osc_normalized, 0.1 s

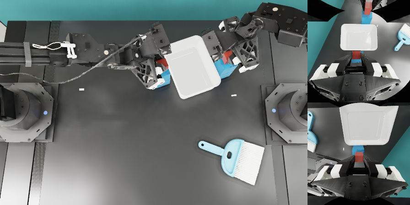R 153 -214 127, -2 9 -100, 94 34 1, 27. L 127 -11 126, 22 -60 -77, -94 -35 1, 28. Camera -161 0 815, 24 2 -97, 1 -100 -2

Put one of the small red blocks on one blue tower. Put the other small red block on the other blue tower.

[0.000, 0.001, 0.002, 0.003, -0.003, 0.002, 0.60, 0.001, 0.001, 0.005, 0.000, 0.000, 0.000, 0.60]
